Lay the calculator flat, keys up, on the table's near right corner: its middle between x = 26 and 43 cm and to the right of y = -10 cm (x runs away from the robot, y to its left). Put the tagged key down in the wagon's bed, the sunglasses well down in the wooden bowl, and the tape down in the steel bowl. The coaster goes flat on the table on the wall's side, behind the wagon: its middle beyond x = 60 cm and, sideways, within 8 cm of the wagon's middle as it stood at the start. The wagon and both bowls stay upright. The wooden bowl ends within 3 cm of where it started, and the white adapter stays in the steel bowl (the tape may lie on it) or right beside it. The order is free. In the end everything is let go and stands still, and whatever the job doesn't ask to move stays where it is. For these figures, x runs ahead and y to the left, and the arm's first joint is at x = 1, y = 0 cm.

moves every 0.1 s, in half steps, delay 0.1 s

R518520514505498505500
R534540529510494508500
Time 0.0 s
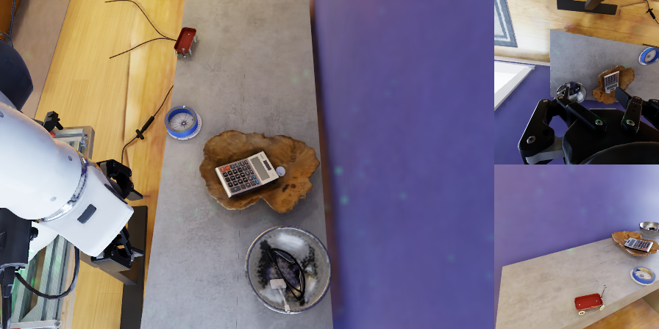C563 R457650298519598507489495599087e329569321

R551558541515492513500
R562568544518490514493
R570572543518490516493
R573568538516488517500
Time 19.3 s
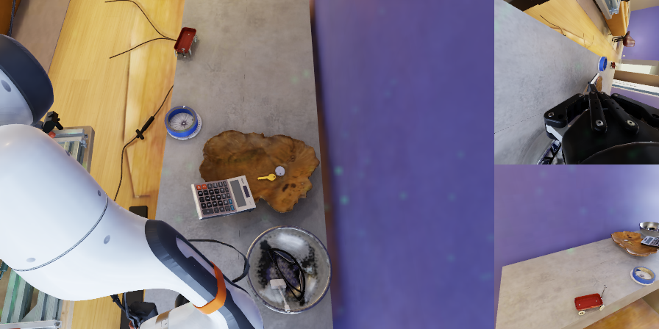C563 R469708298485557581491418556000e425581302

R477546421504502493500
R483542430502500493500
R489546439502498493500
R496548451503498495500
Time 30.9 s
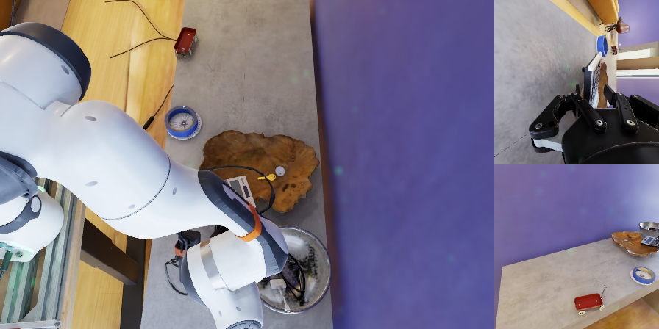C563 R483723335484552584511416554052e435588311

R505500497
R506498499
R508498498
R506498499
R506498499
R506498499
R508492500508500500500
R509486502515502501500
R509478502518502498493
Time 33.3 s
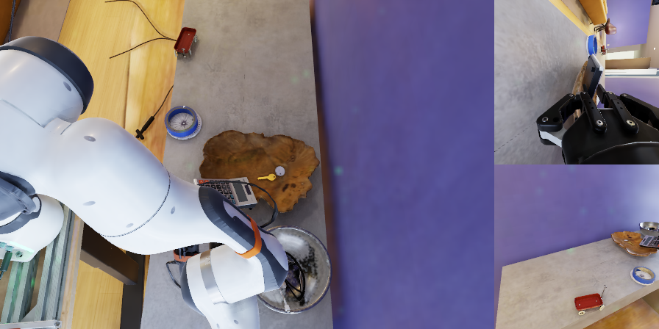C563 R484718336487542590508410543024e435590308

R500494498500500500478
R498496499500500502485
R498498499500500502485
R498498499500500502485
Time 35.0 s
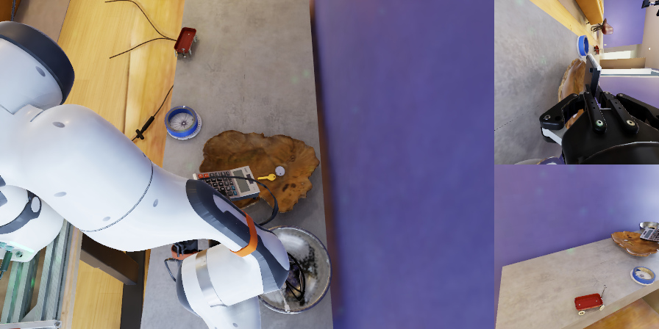C563 R485709335487540591508409541015e431585308

R479490499
R481490498
R483490498
R483490498
R483490498
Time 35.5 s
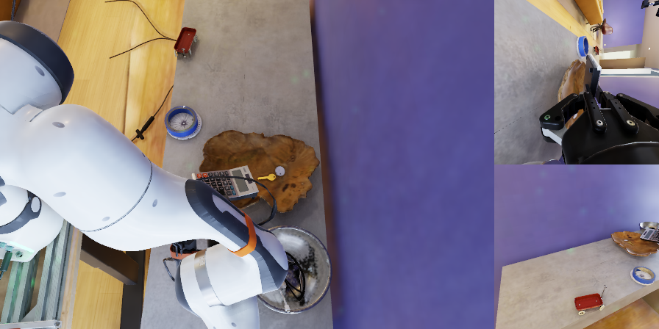C563 R484709336487540591508409541015e431584308

R485490499
R492490500
R496494501
hold
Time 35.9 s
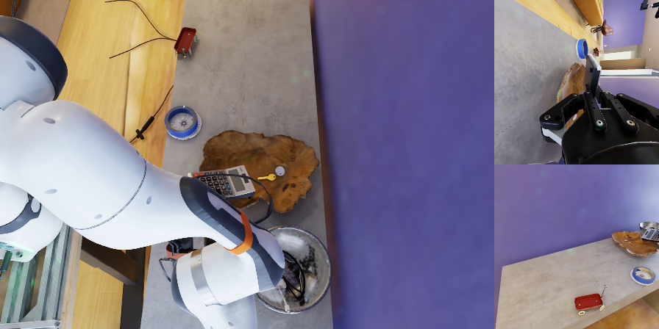C563 R482707336486540590509409542015e430583308

R500504500
R502508500
R502510500
R502508500
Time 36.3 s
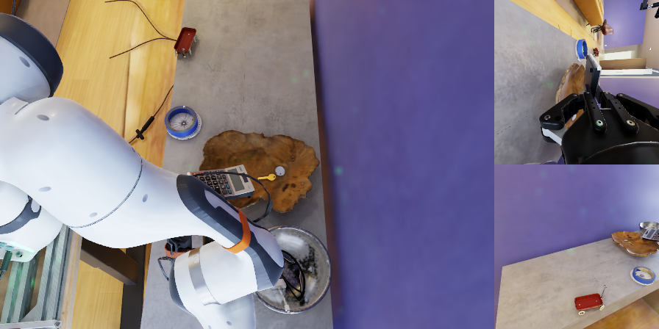C563 R482707335486541590509410542015e429582308

R502506500
R504506499
R504506501
R504506501
R491506473497498495490
R480504445496498491490
R476502434495498489490
R470498421497500486490
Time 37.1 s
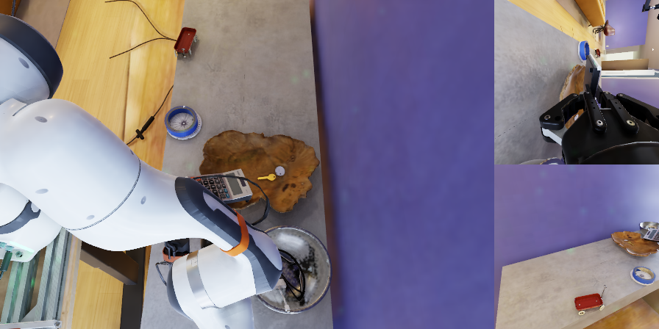C563 R480707332486543589508411544015e428582308

R467496415496498484490
R469496425498498484490
R469496425498498484490
R467496426500496484490
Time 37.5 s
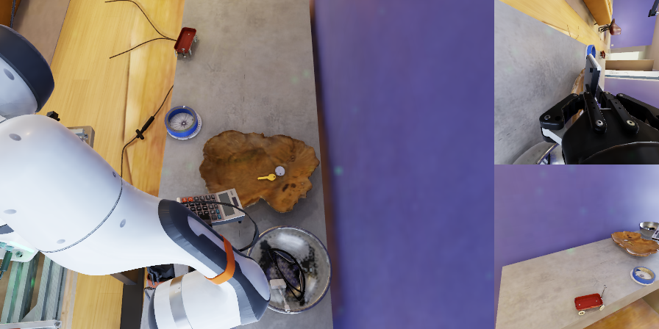C563 R475708319488547588504412547015e426580304

R469498433500496484490
R468502430500496484490
R467506426500496482490
R471508431500496484490
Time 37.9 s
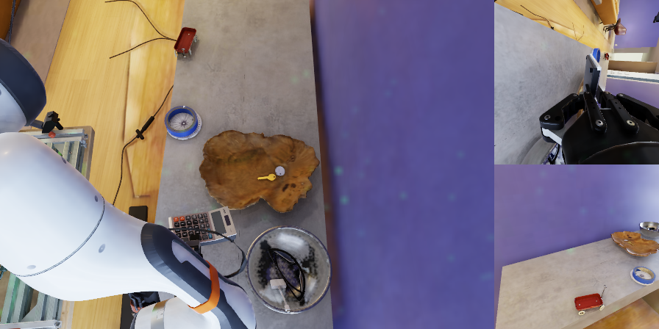C563 R470708308491550586498413550015e424580301

R470518429500496482490
R471526425499496480490
R475530432499494480490
R474544428497494480490
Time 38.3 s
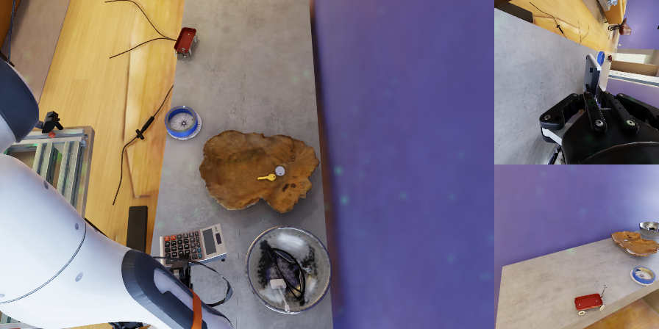C563 R465709297495552585492415552015e422580297

R479552431495494481490
R484554434496494483490
R491548447499494486490
R498548457499494488490
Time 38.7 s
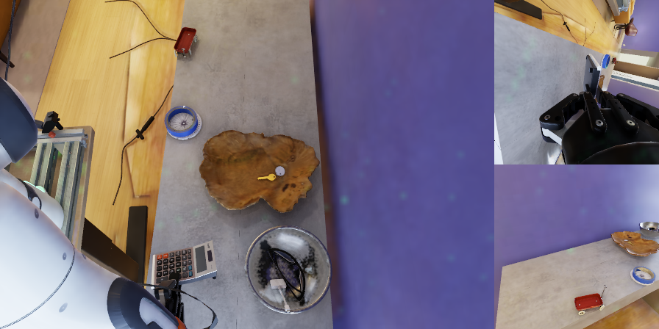C563 R460714288499555584485417554015e422582293

R502550467500494490490
R504550472500494492490
R507546478501494494490
R508542482501494494490
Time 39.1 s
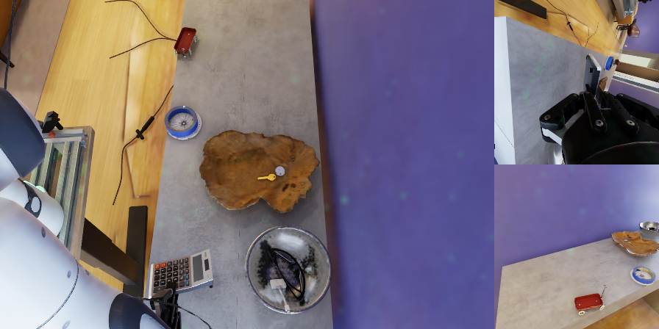C563 R459718285499555583483418554015e423584291

R511540485501496494490
R513540486501496494490
R514540488501496494490
R514540490502498493490
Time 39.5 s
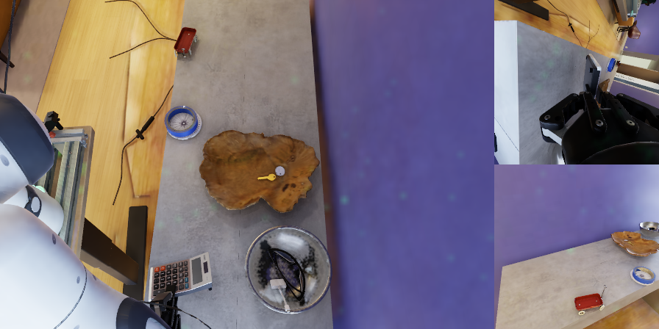C563 R458721284498556583483418555015e424586290

R516536490503498495490
R517530492502498493490
R518526491502498493490
R518522491502500493490
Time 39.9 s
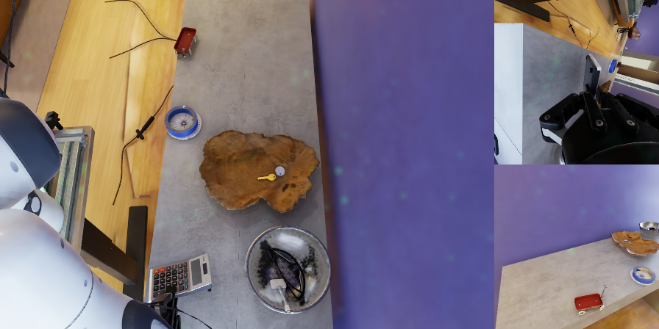C563 R458723284497556583483418555015e425587290

R518520491502500493490
R518520491502500493490
R519520493502500493490
R519520493502500493490
R517520494502500493490
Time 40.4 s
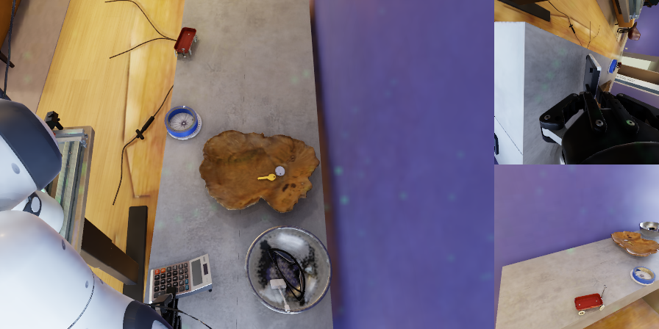C563 R458723284497556583482418555015e426588289

R515516494502500493490
R514514497503500495490
R514512497
R514512497
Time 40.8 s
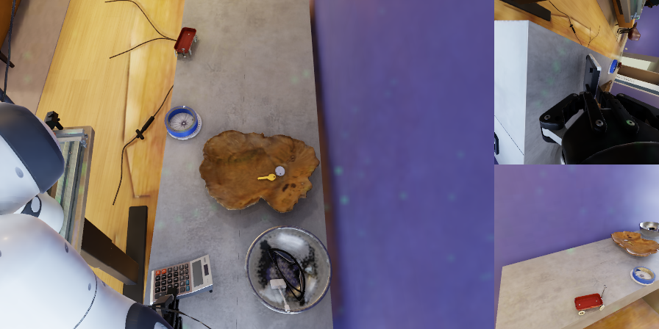C563 R458724283497556583482418554015e426589289

R514512497
R514512497
R514512497
R512512497
R510510498
R506508499
R506504501
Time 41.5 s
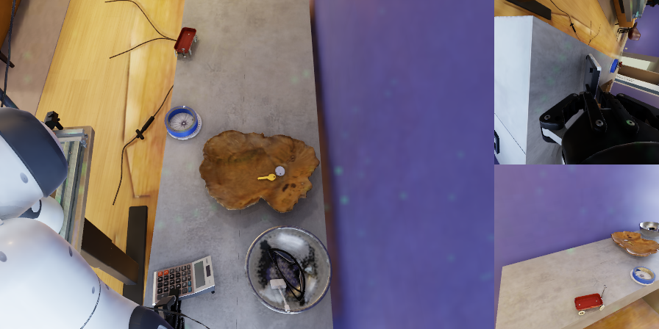C563 R459725283498556583481418554015e427590288

R506500501
R504498501
R504498501
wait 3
R502498501501500498515
